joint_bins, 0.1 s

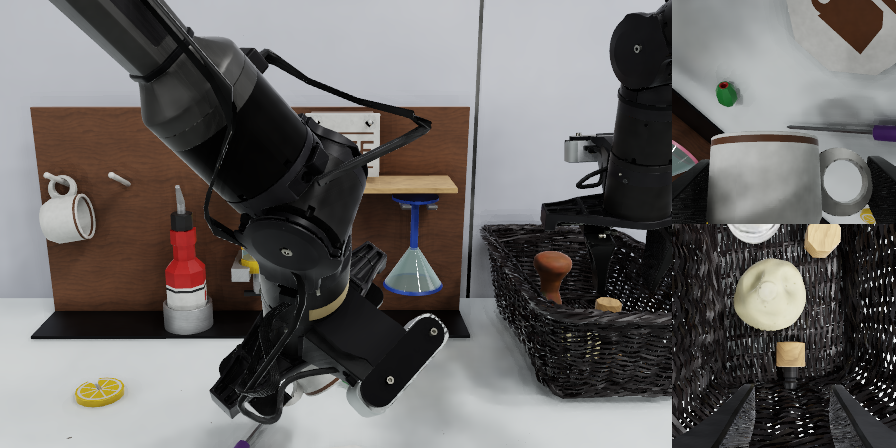R joints 10 110 -83 -11 53 20, 430 -260 122, 25 -8 -96, -8 -99 6, 41. L joints -57 109 -58 64 39 27, 320 44 90, 64 2 -77, -58 68 -46, 79. Camera -185 29 355, 96 -2 -28, -2 -100 0

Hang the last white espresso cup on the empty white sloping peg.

128 128 128 128 128 128 106 138 120 127 107 116 125 172
